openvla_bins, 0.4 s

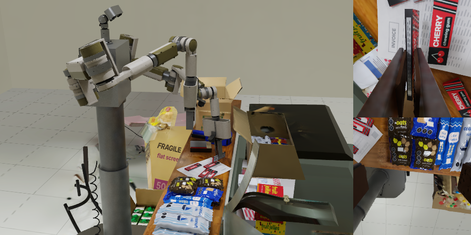R 54 18 1500, 0 94 35, -9 35 -93, 84. L 203 170 1844, 11 97 23, -69 -9 72, 6. Camera 865, 0 -94 -34

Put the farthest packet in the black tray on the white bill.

128 128 128 128 128 128 255 128 140 128 128 129 129 0
